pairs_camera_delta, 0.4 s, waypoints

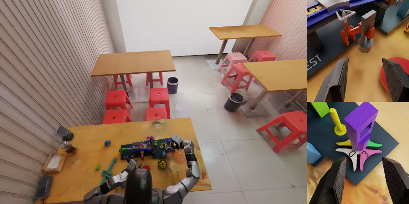R 155 336 1045, -52 21 82, 57 -63 53, 42. L -107 452 971, 52 -20 83, 81 41 -41, 41. Camera 1085, -3 -67 -74

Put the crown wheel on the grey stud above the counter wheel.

R: position x=+0 y=+0 z=-5 rotation rx=-0.3 ry=-0.8 rz=+0.8 grip=+1 | L: position x=+0 y=+0 z=+0 grip=-1
